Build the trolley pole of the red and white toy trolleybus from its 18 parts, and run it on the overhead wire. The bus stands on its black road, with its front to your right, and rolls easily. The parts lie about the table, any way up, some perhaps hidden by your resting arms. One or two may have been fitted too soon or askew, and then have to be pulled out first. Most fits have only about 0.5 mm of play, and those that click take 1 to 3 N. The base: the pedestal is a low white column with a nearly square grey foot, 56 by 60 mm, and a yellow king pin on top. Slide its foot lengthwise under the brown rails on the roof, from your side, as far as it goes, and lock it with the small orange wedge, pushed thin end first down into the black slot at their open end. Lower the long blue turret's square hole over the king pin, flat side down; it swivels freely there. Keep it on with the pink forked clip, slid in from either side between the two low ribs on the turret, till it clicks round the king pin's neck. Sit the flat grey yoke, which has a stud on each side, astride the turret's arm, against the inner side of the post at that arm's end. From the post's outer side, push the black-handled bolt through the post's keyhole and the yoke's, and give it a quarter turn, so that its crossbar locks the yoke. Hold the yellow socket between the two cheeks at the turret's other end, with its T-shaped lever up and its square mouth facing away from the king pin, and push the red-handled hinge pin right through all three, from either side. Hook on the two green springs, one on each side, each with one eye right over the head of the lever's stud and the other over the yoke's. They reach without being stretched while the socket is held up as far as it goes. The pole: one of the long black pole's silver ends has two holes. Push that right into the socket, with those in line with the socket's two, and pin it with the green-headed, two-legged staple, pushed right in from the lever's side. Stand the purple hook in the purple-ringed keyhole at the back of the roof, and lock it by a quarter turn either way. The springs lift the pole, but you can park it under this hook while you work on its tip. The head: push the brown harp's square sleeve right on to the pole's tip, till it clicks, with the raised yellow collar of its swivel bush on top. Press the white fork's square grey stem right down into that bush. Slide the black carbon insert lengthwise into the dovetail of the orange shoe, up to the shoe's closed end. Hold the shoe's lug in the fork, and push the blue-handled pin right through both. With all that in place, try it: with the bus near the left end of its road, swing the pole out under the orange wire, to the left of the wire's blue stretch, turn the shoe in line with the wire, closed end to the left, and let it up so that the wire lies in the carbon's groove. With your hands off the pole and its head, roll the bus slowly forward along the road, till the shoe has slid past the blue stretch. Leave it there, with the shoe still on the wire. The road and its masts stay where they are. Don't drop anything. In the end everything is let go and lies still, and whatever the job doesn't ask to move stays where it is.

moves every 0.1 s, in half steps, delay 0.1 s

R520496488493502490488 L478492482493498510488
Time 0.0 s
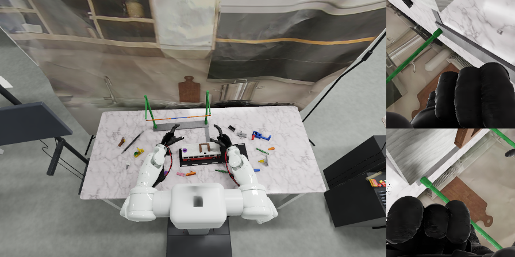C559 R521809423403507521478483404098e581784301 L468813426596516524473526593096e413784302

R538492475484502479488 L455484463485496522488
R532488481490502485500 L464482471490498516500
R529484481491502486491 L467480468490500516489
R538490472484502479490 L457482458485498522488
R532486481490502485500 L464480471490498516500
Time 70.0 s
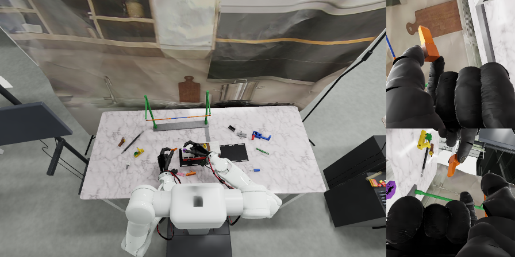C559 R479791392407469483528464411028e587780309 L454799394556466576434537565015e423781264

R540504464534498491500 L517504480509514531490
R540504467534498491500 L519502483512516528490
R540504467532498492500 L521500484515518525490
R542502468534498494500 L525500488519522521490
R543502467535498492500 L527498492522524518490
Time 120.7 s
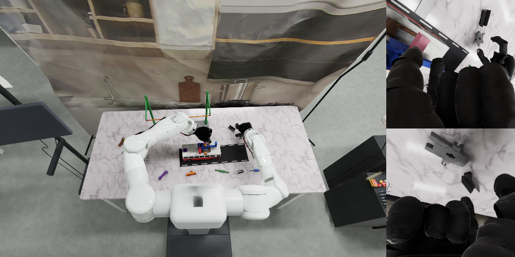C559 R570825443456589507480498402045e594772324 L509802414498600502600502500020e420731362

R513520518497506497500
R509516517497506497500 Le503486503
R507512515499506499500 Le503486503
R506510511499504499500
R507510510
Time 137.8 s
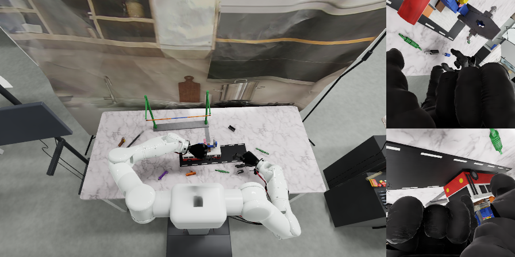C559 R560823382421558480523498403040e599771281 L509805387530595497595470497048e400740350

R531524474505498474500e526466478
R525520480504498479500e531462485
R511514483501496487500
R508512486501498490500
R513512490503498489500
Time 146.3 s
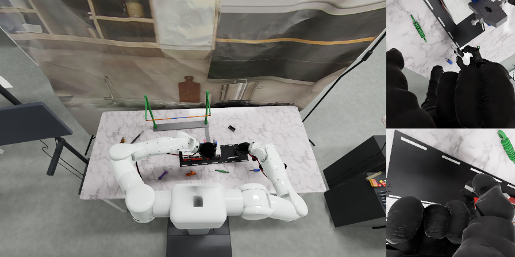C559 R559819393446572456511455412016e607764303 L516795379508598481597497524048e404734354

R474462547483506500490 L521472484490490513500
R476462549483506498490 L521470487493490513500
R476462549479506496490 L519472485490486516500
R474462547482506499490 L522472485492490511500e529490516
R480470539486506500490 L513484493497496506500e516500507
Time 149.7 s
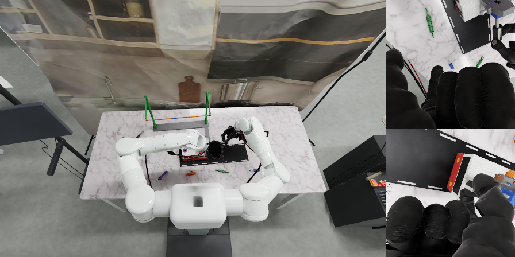C559 R541805412444556439503428431016e595760338 L522787375496595470592515536048e412730359

R504500501496498502490
R507500501
R503498503
R500496500e509484508
R499498501493498499490e505480515
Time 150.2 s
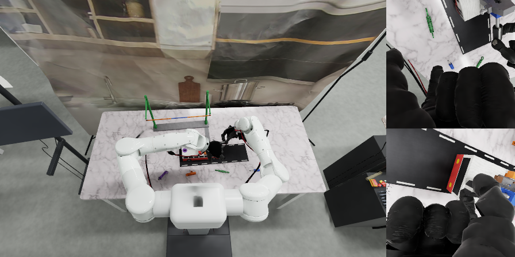C559 R540805412444554437505426433016e594760340 L522787375496595470592515536048e412730359

R507502504490500496490
R504502504499500499490
R503502500508500500490
R504502498513500501490
R507502498511500500490
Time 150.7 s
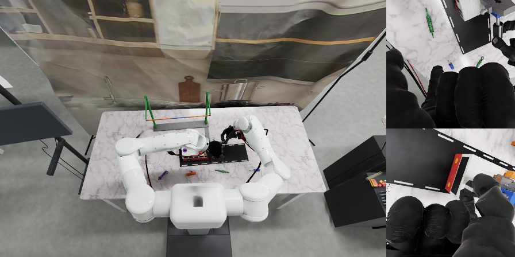C559 R540806412445555437505427432016e595758341 L522787375496595470592515536048e412730359

R507500498501500499490
R507498498492500500490
R506498500487502499490
R503498500487500499490e496482521
R500496503497500500490e506482508
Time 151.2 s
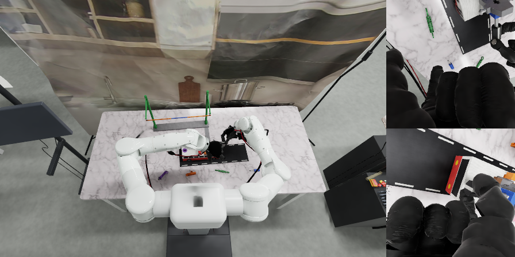C559 R540806411445552435505425435016e595758340 L522787375496595470592515536048e412730359

R507498507507502498490
R507498504510500498490
R504502501508500500490
R503500500501500499490
R504500498493500499490
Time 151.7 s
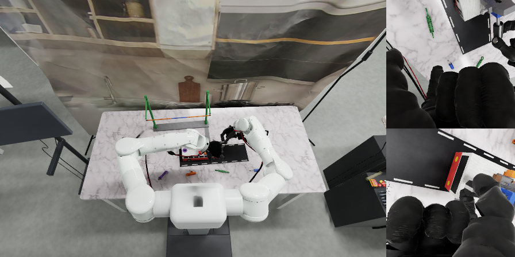C559 R540805412445555438505428431016e597756340 L522787375496595470592515536048e412730359

hold
hold
hold
hold
L500502511497486492500
L502504524494474483500
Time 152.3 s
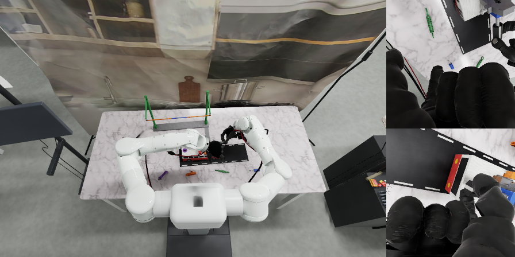C559 R540805412445554436505426433016e596756341 L522787375498595470591514538048e411731359

L498508528491470480500
L499508527491470480500
L499506527491470480500
L501506525491470480500
L501506525492470479500
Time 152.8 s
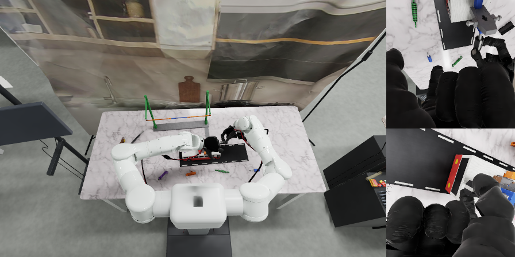C559 R540805412445554436505426433016e596756341 L523788383523591466579503561048e405737354

L499506524492470479500
L499508524491470480500
L501508525491470480500
L501506525491470480500
L501506525491470480500e497542475
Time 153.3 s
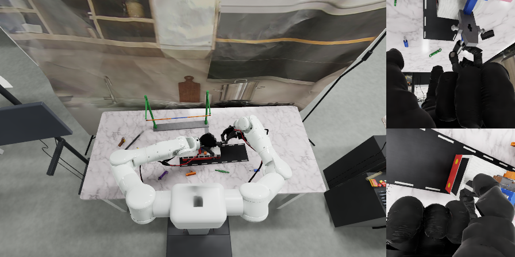C559 R540805412445554436505426433016e596756341 L523789391548582471559495581048e402745349

L501506525491470480500e499544475
L501508525491468480500
L502508527491468480500
L505506524492470479500
L503506525492470479500
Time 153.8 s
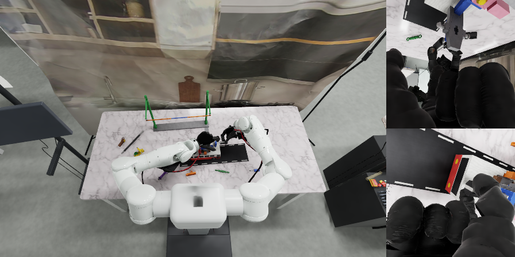C559 R540805412445554436505426433016e596756341 L523790399569570482532493595048e403754344

L502508527491470480500
L502508524493472482500
L502506521493478485500
L502506516494482489500
L500502511498488493500
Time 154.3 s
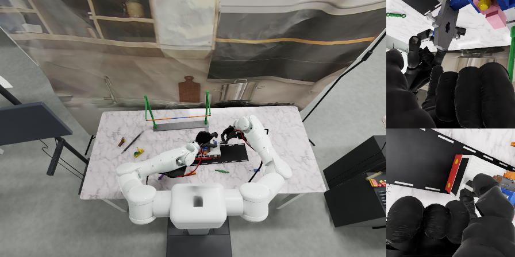C559 R540805412445554436505426433016e596756341 L523792405582558496507496600048e406763339

L502502507498490493500
L500502511497488492500
L502504513496486490500
L502504516496486490500
L502502510497490494500
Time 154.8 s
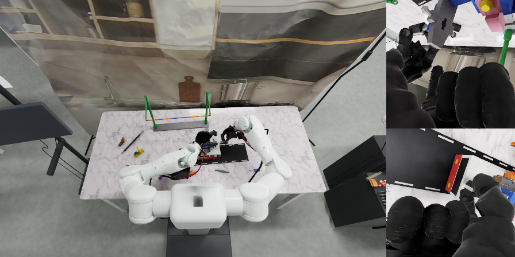C559 R540805412445554436505426433016e596756341 L524792408586551504496498600048e409767337

L499500504
hold
hold
hold
L501512501501500499486
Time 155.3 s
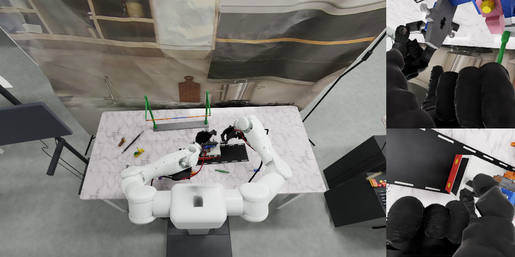C559 R540805412445554436505426433016e596756341 L524793409586550507493499600048e411768337

L501522501500500500486
L500528500499500501495
L501516499
L501514499
L501514499
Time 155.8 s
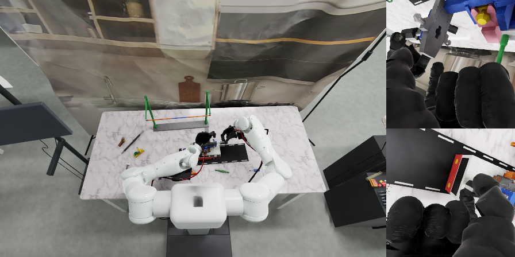C559 R540805412445554436505426433016e596756341 L524796410586550507492499600036e411769336

L501518499
L503518497
L503516497
L503514497
L501508499500500500465
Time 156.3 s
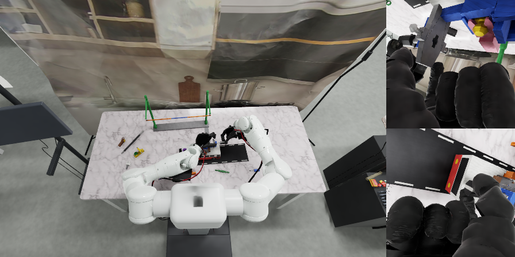C559 R540805412445554436505426433016e596756341 L524800410586550507492499600036e412770335

L501504499500500500465
L501502499500500500484
L501502499500500500484
L501502499500500500484
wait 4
R497502500501498501490
R494502503503496506490
R490502502503496506490
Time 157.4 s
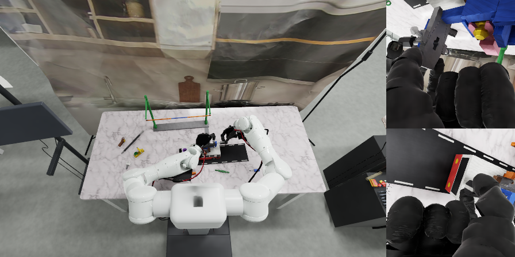C559 R540805412445554436506426433015e596756341 L524800410587550507492499600020e412771335

R489502500
R486500500
R484500499
R490500499
R494500500
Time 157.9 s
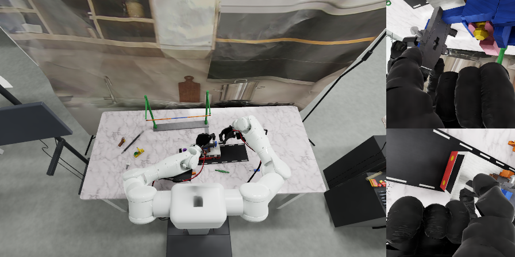C559 R537806412445553436508427432015e595757341 L524800409587550507492499600020e412771335

hold
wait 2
R494500500
R490500499
R487500499
R487500499
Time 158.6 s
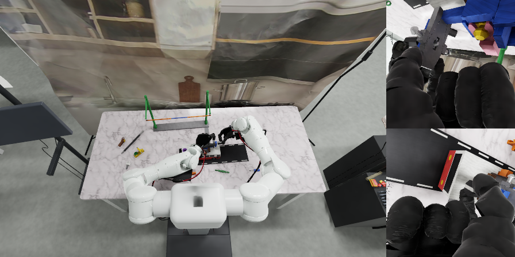C559 R535806412445553436508427432015e595757341 L524800409587550507492499600020e412771335

R493500499
hold
hold
hold
R500500500504502501490
R500500500507502504490 L501500501
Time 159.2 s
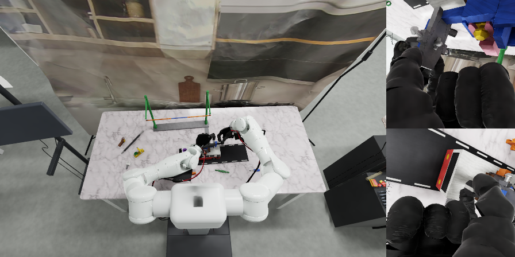C559 R534806412445554436508427432015e595757341 L524800409587550507492499600020e413771335

R500500500510502504490
R500500500510504504490
R501500499506502503490
hold
hold
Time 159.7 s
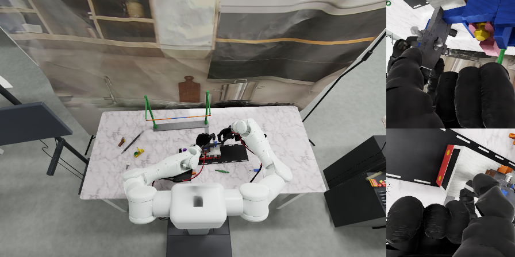C559 R534806412442556440508432428015e597758337 L524800410587550507492499600020e413771335

hold
R500500500516500501490
R500498500530500504490
R501498496535500503490
R501500496534502502490
R501500496534502502490
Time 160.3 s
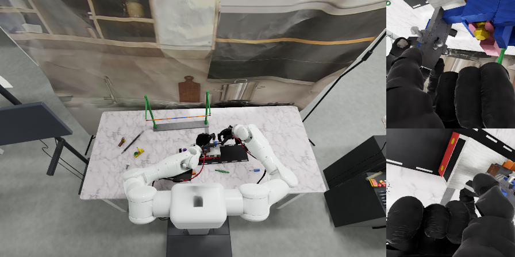C559 R534806412441565453509448415015e603759330 L524800410587550507492499600020e413771335

R501500496533500504490
R503500494533500504490
R501500496534500502490
R503502494534500502490
R503502494535500503490
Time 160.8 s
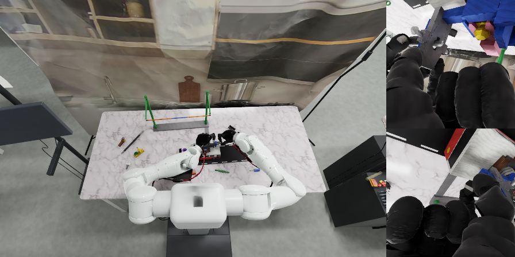C559 R534805412438575476510477403015e609758318 L524800410587550507492499600020e413771335

R503502494533502504490
R503502494533502504490
R503502497534500502490
R503502497534500502490
R503502497533502504490
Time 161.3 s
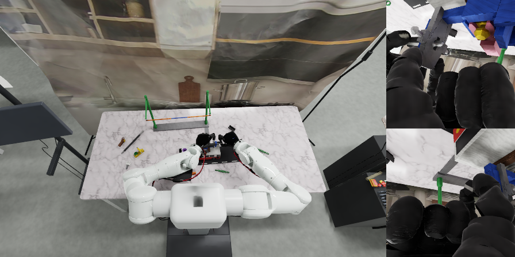C559 R534805411436576501510510401015e612758309 L524800410587550507492499600020e413771335

R504502496533502504490
R503504497533502504490
R503506497533502504490
R501506499533502504490
R501506499533502504490
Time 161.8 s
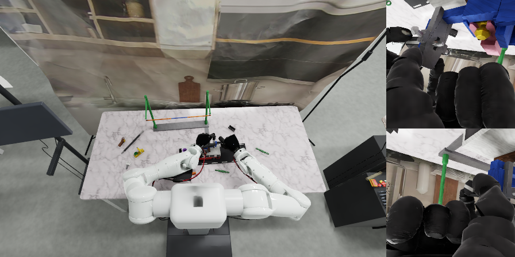C559 R534805410433570525508540409015e610761303 L524800410587550507492499600020e413771335

R503506500534502502490
R503504500534502502490
R503504500533502504490
R503504500533502504490
R503504500518502501490
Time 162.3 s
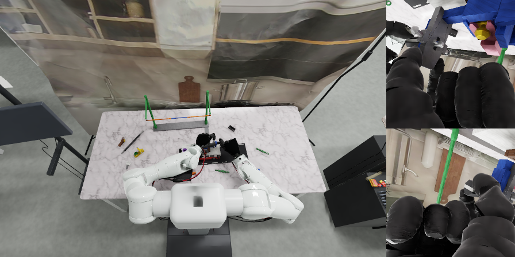C559 R534805410431557545506567426015e605767301 L524800410587550507492499600020e413771335

R501504501
Re493506496
hold
hold
hold
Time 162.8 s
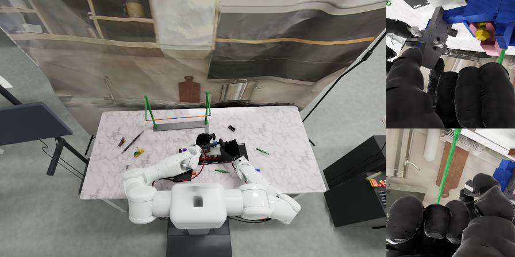C559 R534805410431554549505571429015e603770301 L524800410587550507492499600020e413771335

hold
R501502501500500500518 L500500500500500500519
R501502501500500500518 L500500500500500500519
R501500501500500500511 L500500500500500500512
hold
hold
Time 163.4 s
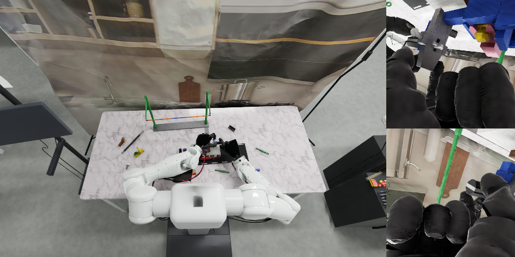C559 R535806410432554549505570429027e602770301 L524801409586550507492500600033e413771335

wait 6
L497478500
L497456500
L494456500500502506500
L492468500497504511500
R500484486 L486494500495506523500
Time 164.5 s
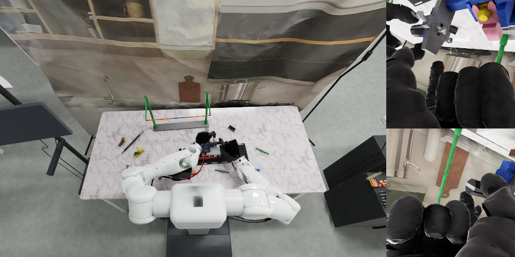C559 R535805410431554549505571429027e603769300 L523795409585552506493500600033e411768338

R499466472 L486510500494508530500
R501460465504494498500 L484520499492510534506
R498460462507488498500 L483520500494510535506
R498462456510478498500 L482522502494510535505
R496462452511470497500 L483524503492510537500e518466534
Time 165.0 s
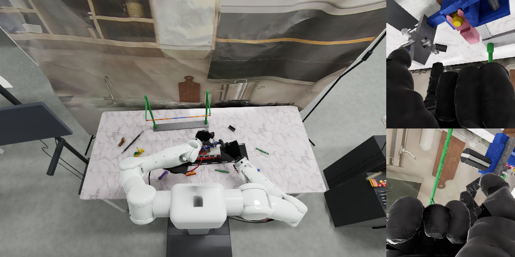C559 R534796402428552546510573433027e608764298 L519799409567574495499507600038e410758347

R498464453514468494505 L483524503492508537500e522468532
R498462453515468495505 L486524500492508534500
R496462455514466497505 L484524502492510534505
R496462458515466495500 L483524503492510537505
R491474455517474494500 L490514504496506521500
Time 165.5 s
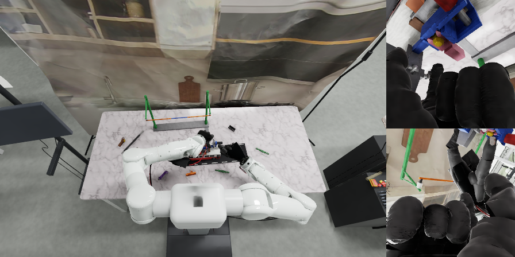C559 R532786389418549529531581449033e614755299 L514806409539590484504516599042e415749355

R485488449514482494500 L499502504500502506500
R473508444513492495500
R465522444514502494500
R469522454508504497500
R468528461510508498500
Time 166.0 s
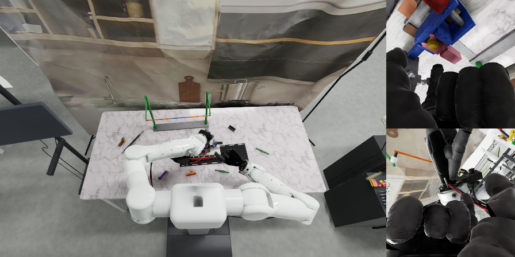C559 R526786377418550528539585465033e615753297 L514807409534592483505517598043e418746357

R461538463514512497500
R462536464508510497500 Le501510496
R464538485514514497500 Le500510494
R460542501523516494500
R462546525527516492506
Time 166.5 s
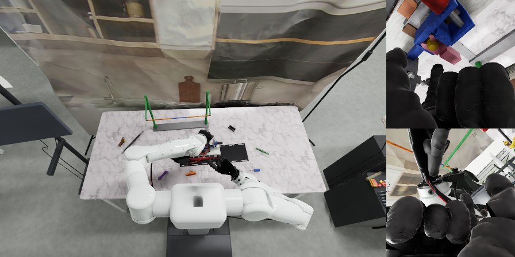C559 R516794370423547543539588473033e610760293 L513807409534593483504517598043e418747357

R468542547530516492506
R482528539518512495500
R485526536515510495500
R481528540520510494500
R480526539518510495500
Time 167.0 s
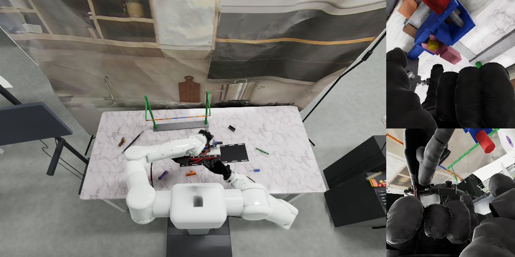C559 R509802379431540561542590488038e599773296 L513807409534593483504517598043e418747357

R492516523511506497500
R493514519508504497506
R492516520511504497506
R489514520511504497500
R493514516508506497500
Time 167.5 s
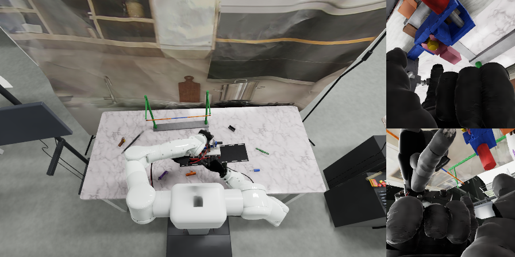C559 R506806385435534568544590496043e592779300 L513807409534593483504517598043e418747357

R493510513507504498500
R495510511504502498500
R496510513506504497500
R495510511507504498500
R495508509
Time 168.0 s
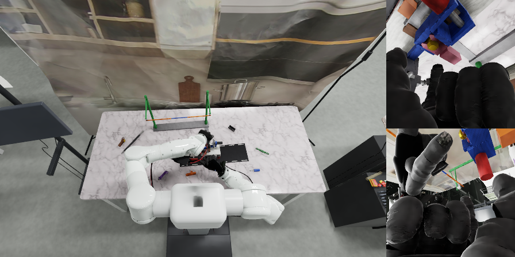C559 R505808388438531572545589500043e588781302 L513807409534593483504517598043e418747356

R499506504 Le500510494
Le500510494
hold
hold
hold
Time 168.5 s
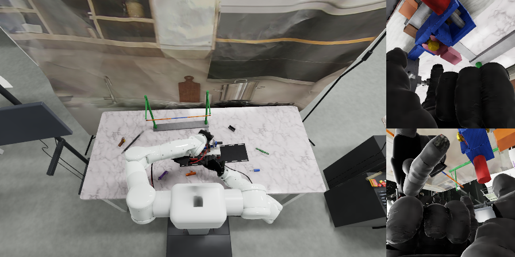C559 R504809389439531573545589501043e586782303 L514807409534592482504517598043e418748356

hold
hold
hold
hold
R493504510503498489486 L494512497
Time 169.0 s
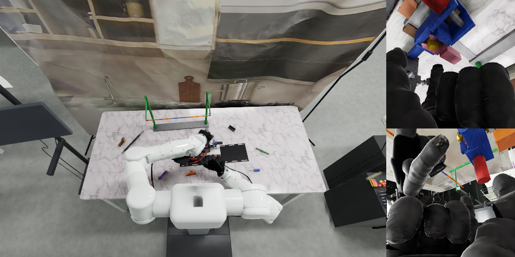C559 R504809389439531573545589501043e586782303 L513807409534593483504517598043e418749356

R486506517504498482486 L491522497
R488504519502498483500 L489526497
R493502507501498490500 L491518497
R496502507500498494500 L493514499
R493504510500498494500 L493514499
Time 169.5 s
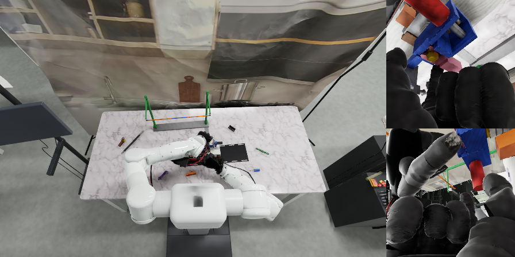C559 R502810392442536573555584503031e587781306 L512811409534592482505517598043e417750355

R492506511 L490516499
R494504506 L493510499
R493506504 L493510499
R492506509 L493514499
R492506509 L493514499
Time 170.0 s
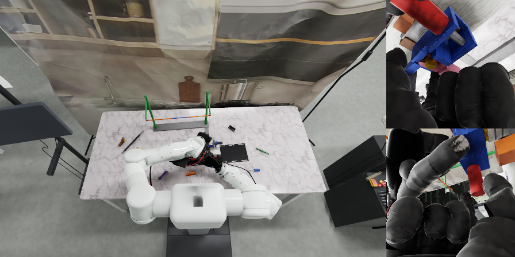C559 R500811394442536573556583503031e586781308 L511813408534592483505517598044e417751354

R497504503500500497469 L494508500500500503460
R499502499500500497469 L496504502500500503460
R500500500500500500489 L497502500500500500472
R501500499500500500489 L497502500500500500472
R501500499500500500489 L497502500500500500472
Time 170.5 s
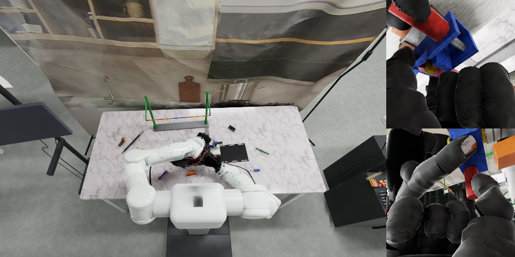C559 R499811395442537573557582503015e585782309 L511814408533593482505517598032e417752354

L497502500
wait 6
R500500497
R501500493
R501500490
R501500490
R500500494
hold
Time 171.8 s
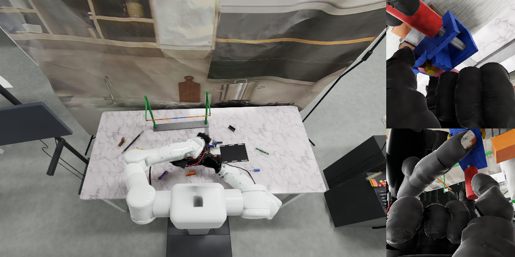C559 R499811393442537573557582503015e586781307 L511814408533593483505517598032e416752354

hold
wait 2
R501500493
R501500484
R501502479
R501502479
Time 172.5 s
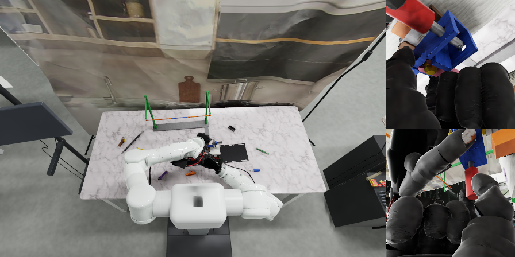C559 R500811391443537573557582503014e587781306 L511814408533593483505517598032e416752354

R501502479
R500502477
R498502484
R498502487
R498502484
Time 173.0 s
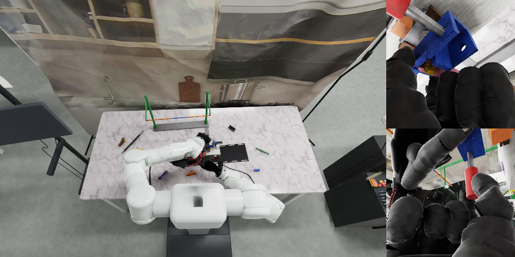C559 R500811387443537573557582503014e589780303 L511814408533593483505517598032e416752354

R498504484
R498504484
R500502483
R501502484e497502480
R500502492e494504483
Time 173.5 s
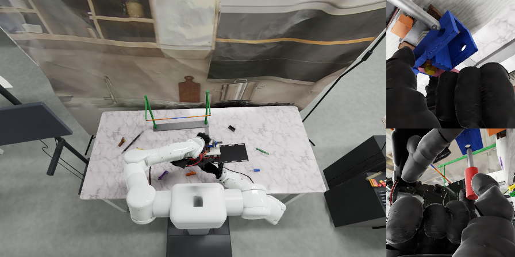C559 R500811384442537573557582504014e590780301 L511814408533593483505517598032e416752354

hold
hold
hold
R496500499
hold
